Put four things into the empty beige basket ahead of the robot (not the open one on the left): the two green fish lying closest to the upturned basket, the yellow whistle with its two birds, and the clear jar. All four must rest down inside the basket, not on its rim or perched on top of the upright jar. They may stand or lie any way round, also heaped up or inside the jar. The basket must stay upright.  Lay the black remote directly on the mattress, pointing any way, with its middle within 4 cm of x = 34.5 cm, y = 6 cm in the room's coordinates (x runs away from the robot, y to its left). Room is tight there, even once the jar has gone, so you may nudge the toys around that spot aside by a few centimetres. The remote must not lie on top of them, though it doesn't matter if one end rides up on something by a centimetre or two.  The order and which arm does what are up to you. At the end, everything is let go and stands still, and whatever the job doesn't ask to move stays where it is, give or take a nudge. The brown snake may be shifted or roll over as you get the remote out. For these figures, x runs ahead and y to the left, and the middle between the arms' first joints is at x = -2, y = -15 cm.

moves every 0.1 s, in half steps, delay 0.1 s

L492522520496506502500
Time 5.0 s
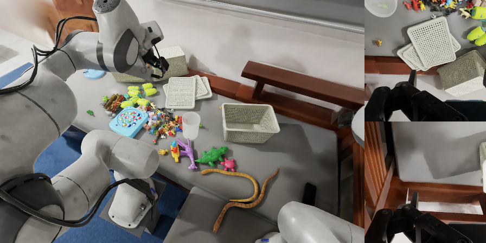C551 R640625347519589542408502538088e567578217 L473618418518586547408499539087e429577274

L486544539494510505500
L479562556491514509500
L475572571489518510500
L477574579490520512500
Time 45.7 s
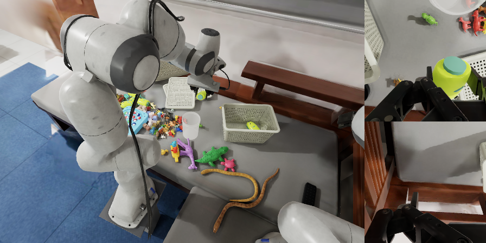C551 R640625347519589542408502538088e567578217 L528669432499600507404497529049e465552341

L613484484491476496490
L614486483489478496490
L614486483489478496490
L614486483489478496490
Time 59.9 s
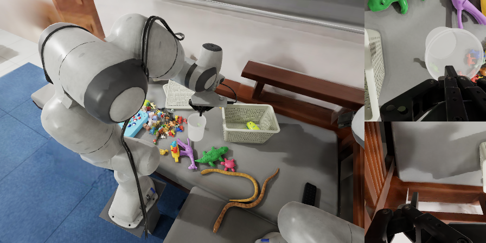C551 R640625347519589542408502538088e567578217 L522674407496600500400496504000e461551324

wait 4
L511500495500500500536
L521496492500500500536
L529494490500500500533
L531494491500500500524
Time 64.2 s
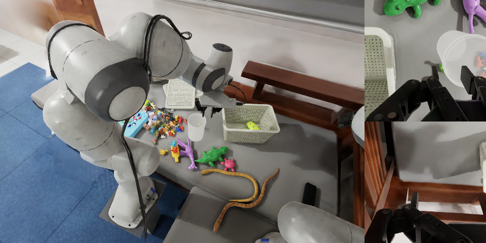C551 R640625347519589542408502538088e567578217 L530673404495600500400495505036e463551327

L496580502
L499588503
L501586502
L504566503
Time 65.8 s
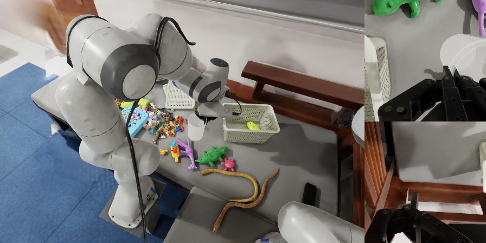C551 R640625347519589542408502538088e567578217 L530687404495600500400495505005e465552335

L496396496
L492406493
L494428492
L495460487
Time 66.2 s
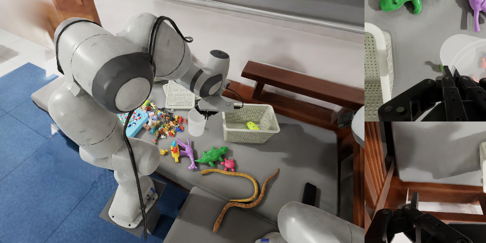C551 R640625347519589542408502538088e567578217 L530676406496600503400496503005e464551329

L497484486494504501495
L497496486492502502495
L496498488492502502495
L498498487492502502495
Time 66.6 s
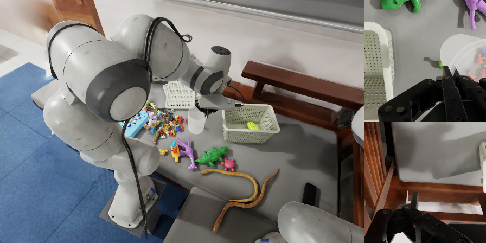C551 R640625347519589542408502538088e567578217 L529674405496600503400496503005e463551325

L499498489494502501495
L499498489494502501495
L499498489494502501495
L499498489494502501495
L499498489494502501495
L500498491493502499495
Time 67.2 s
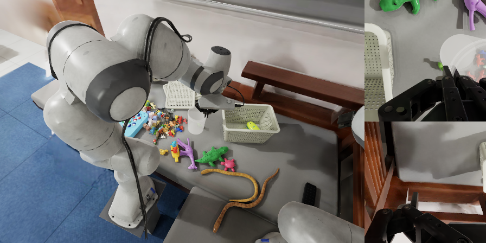C551 R640625347519589542408502538088e567578217 L529674405495600502400495503005e463551325

L502496495
L504496498
L504496500
L504496500
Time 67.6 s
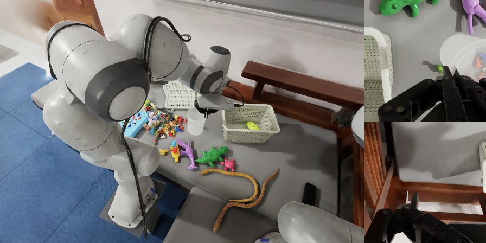C551 R640625347519589542408502538088e567578217 L529674404495600501400495504005e462551325

L504496500
L503498501
hold
hold
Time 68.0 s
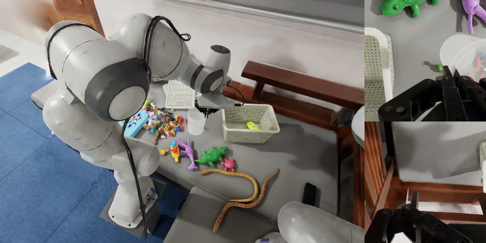C551 R640625347519589542408502538088e567578217 L529674404496600500400496504005e462551325

hold
hold
L512456501
L522408500
L548376503
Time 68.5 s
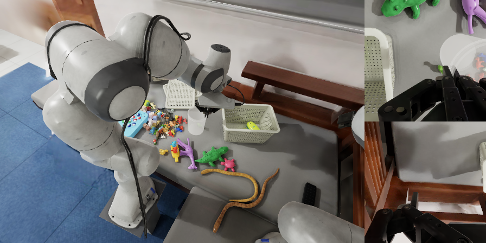C551 R640625347519589542408502538088e567578217 L530671404496600498400496504005e462551325

L566360502
L580372500
L589392500
L595414501504494503495
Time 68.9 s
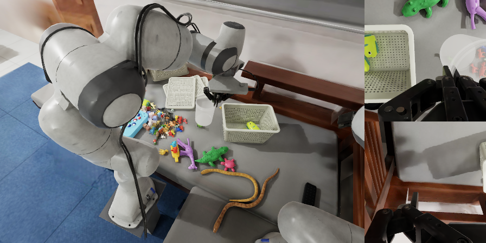C551 R640625347519589542408502538088e567578217 L541650404497600499400497507005e462551323

L598428504502492504495
L601442510500492504495
L604448515500492504495
L603458518500494504495
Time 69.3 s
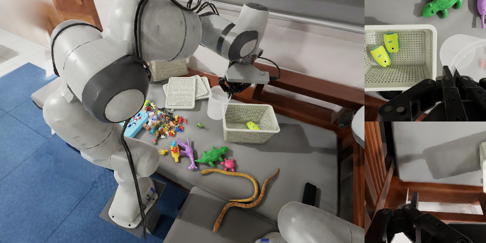C551 R640625347519589542408502538088e567578217 L554639402497600500400497506005e464552328

L604464519500494504495
L579478519502494504495
L581492519501492502495
L585502522501492502495
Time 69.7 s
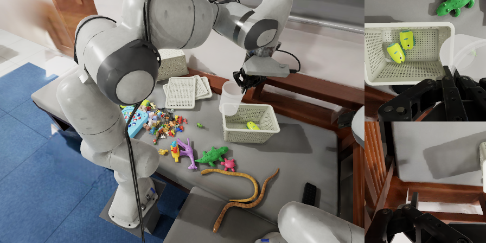C551 R640625347519589542408502538088e567578217 L566634403496600500400496506005e469553339

L588526523501492502495
L589546525501494502495
L574570527501494502495
L564582530501494502495
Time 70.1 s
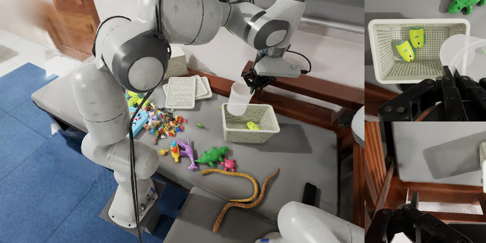C551 R640625347519589542408502538088e567578217 L576639405495600499400495506005e474556349

L552592532504494498495
L546594533504494496495
L538594530506494495495
L529594530507494496495
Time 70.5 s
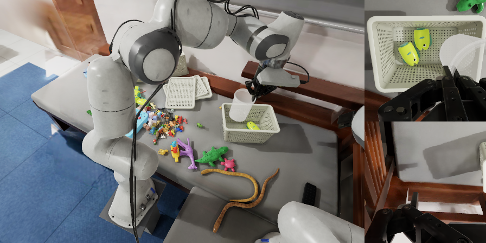C551 R640625347519589542408502538088e567578217 L581652407494600497400494505005e479561359

L521598528507494496495
L515598526509494495495
L510598524509496495495
L506594521509496495495
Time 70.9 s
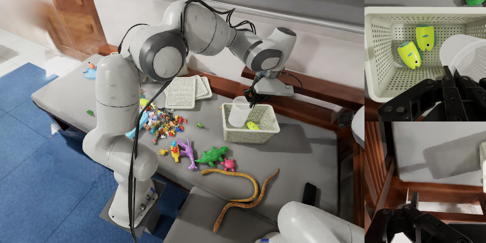C551 R640625347519589542408502538088e567578217 L582667410493600496400494505005e482565364

L505584520509496495495
L506568517509496495495
L507554514509496495495
L507542514509496495495
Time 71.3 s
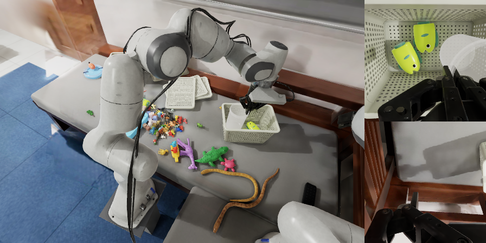C551 R640625347519589542408502538088e567578217 L581678412493600496400493505005e484568368

L509534513509496495495
L508530512509496495495
L508526512509496495495
L509520509508496494495
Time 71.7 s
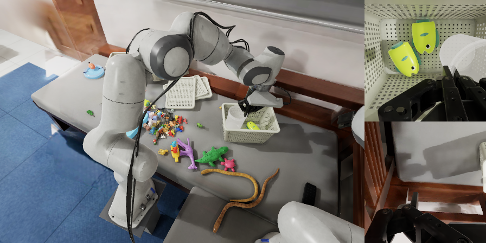C551 R640625347519589542408502538088e567578217 L580683413493600496400493505005e485569370

L509518509508496494495
L509518509510496493495
L507520510511496495495
L507518510509496495495
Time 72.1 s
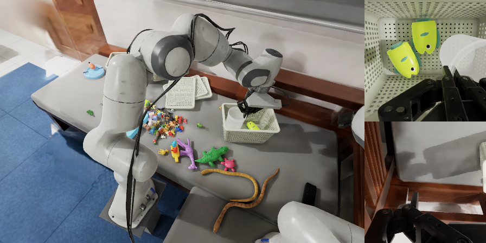C551 R640625347519589542408502538088e567578217 L580685413493600496400494505005e485570371

L508514507509496495495
L510508506509496495495
L509506509509496495495
L509504509509496495495
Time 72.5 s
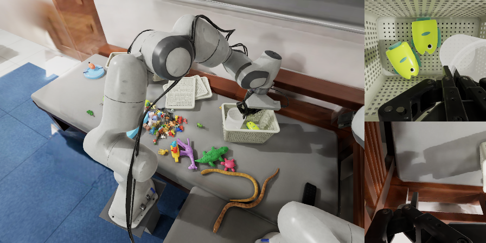C551 R640625347519589542408502538088e567578217 L580687413493600497400493505005e486570371

L509504509509496495519
L509502509509496495519
L510502506509496495518
L508502503506496495509
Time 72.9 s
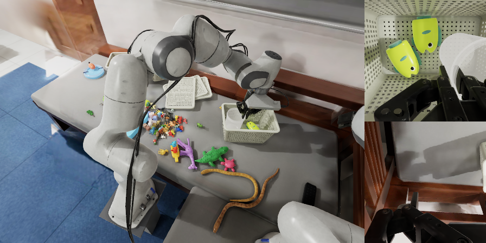C551 R640625347519589542408502538088e567578217 L580687414494600498400494504023e486570371

L506502504504498496500
L504502503504498496500
L504502503505498497500
L504502503505498497500
L504502503505498497500
L504502503505498497500
L504502503504498496500
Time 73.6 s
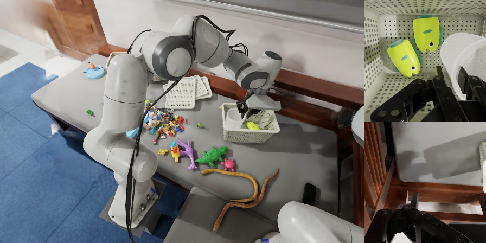C551 R640625347519589542408502538088e567578217 L581687414494600499400494504024e486570371

L504502503
hold
hold
hold
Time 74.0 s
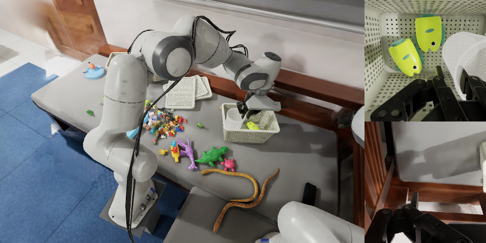C551 R640625347519589542408502538088e567578217 L581687414495600499400495504024e486570371

hold
hold
L497496499
L497496499
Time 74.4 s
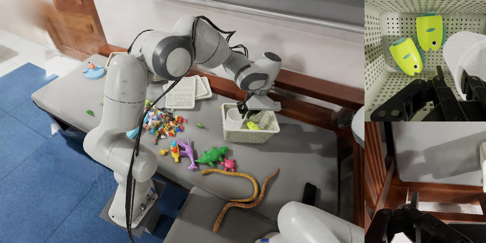C551 R640625347519589542408502538088e567578217 L582688414496600500400496503024e486570371

L496496500
L496496500
L496496500
L496496500
L496494500
L498466501
L500436500
L479404493
L455382482
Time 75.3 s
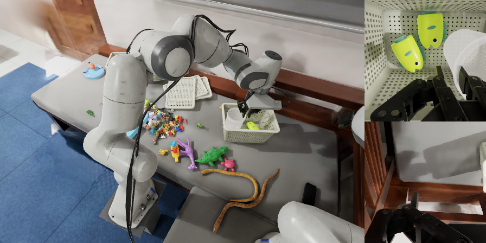C551 R640625347519589542408502538088e567578217 L582683415497600502400497502024e484568368

L427398472493498504500
L405426463490500503500
L391462457488500504506
L385486455486500503506
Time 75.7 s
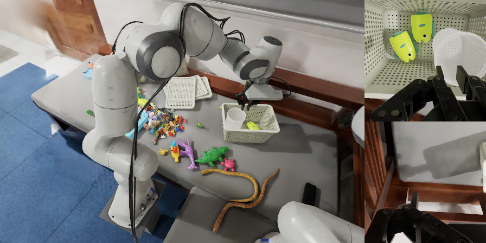C551 R640625347519589542408502538088e567578217 L573670413497600501400497499025e477561359

L390498455487500502500
L395504457488500499500
L401508458489500496500
L407510457491500496500
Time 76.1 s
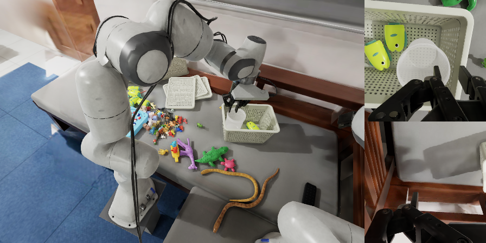C551 R640625347519589542408502538088e567578217 L557671408496600495400495496030e471555350

L407512462493500495507
L407514462493500495507
L410514465493502495505
L410516465493502495500
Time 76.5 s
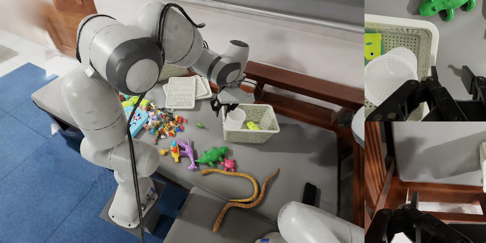C551 R640625347519589542408502538088e567578217 L543674404496600491400496493037e467553340

L411516466492500493500
L414516467492500493500
L414518467492500493507
L416518466492502493508
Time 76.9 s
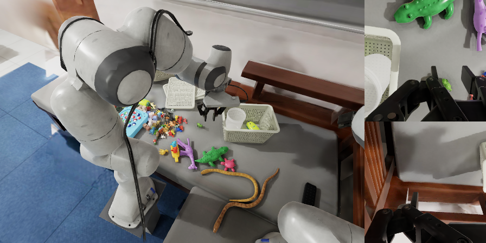C551 R640625347519589542408502538088e567578217 L529678400498599487401496491039e463551332

L420518466494502492506
L420520466494502492500
L420520466494500492500
L423520467492500493500
